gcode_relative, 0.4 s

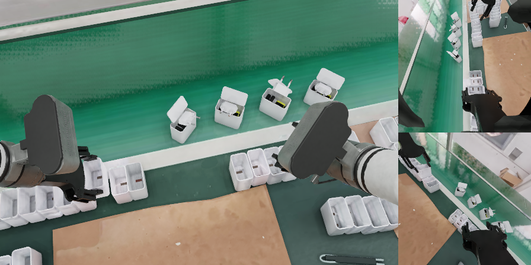R 435 -232 139, 62 12 -77, 60 -70 38, 61. L 472 115 100, 22 -38 -90, -97 0 -24, 58. Camera 185 -12 706, 47 -11 -87, -23 -97 0

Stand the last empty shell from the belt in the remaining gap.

T1 G91 G1 X0.0 Y0.0 Z0.0 A0.0 B0.0 C0.0 S62.0
T2 G91 G1 X-0.5 Y1.0 Z-23.7 A0.0 B0.0 C0.0 S17.7
